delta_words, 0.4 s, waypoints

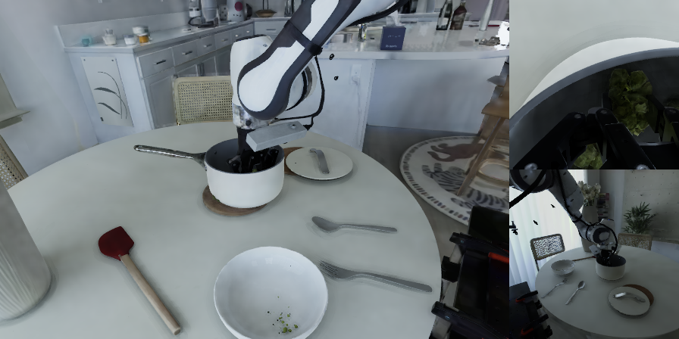R -14 405 621, -1 100 -3, -83 -3 -56, 32. Camera 450, -2 50 87, 100 3 0

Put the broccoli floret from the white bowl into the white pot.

R left 7 down 8 away 8 tipaway 2 ccw 1 tipright 1 open 19
